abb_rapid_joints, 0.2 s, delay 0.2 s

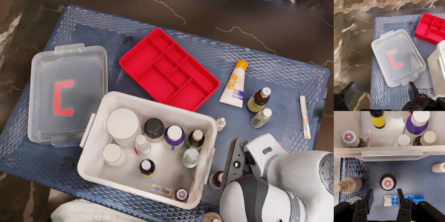R joints 24 -13 -14 -149 18 137 -94, 420 -230 181, 0 27 -96, 100 0 0, 44. L joints 4 -65 6 -161 2 126 9, 351 401 397, 50 -1 -86, -3 -100 -1, 88. Camera 297 -89 999, 29 9 -95, 31 -95 0
T_ROB_R: MoveAbsJ [23.8,-12.6,-14.4,-148.6,18.1,137.1,-94.5], vmax, fine, tool0;
T_ROB_R: g_MoveTo 43.8;
T_ROB_L: MoveAbsJ [4.0,-64.9,6.4,-161.1,1.8,126.1,8.6], vmax, fine, tool0;
T_ROB_L: g_MoveTo 88.4;

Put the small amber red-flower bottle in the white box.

T_ROB_R: MoveAbsJ [25.7,-7.1,-14.3,-149.0,22.7,142.7,-97.5], vmax, fine, tool0;
T_ROB_R: g_MoveTo 44.1;
